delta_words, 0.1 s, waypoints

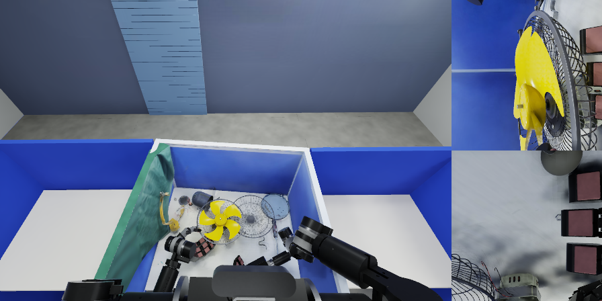R 118 1403 331, -19 94 -30, -94 -9 34, 41, tips -25 92 161, -29 132 160, -39 153 136, -35 172 110. L -141 1307 498, -2 38 93, -76 -61 23, 59, tips -26 -97 157, -15 -162 173, -21 -184 148, -29 -195 116. Camera 1421, 0 75 66, 100 1 0

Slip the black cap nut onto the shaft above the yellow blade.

R right 0 tipaway 0 close 6t499500501i500500500m499494495r499494495 L right 0 close 2t498500499i499500500m499500500r500499500
